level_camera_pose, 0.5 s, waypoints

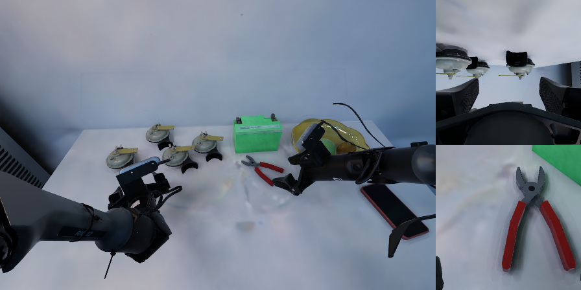R 168 459 342, -56 69 46, 63 -1 78, 84. L -233 463 312, -43 44 79, -88 0 -48, 85. Camera 548, -3 72 70, 100 4 0
R542615335444569546563499578084 L442616328457544579412500452085

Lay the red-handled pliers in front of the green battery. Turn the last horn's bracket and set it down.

done
